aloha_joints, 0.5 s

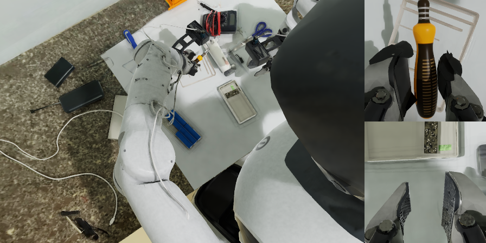R joints 44 18 -53 -123 -21 -45 48, 272 -274 116, 15 59 -80, 92 -37 -10, 27. L joints -1 -102 29 -42 7 -39 -20, 445 -186 72, -6 -58 -81, -99 11 0, 20. Camera 162 178 970, 19 -20 -96, -75 -66 -1
[-0.018, -1.780, 0.501, -0.739, 0.124, -0.681, -0.353, 0.16, 0.768, 0.314, -0.922, -2.154, -0.368, -0.790, 0.831, 0.22]

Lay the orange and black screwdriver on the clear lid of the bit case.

[0.045, -1.819, 0.525, -0.648, 0.167, -0.702, -0.307, 0.00, 0.768, 0.314, -0.922, -2.154, -0.368, -0.790, 0.831, 0.22]
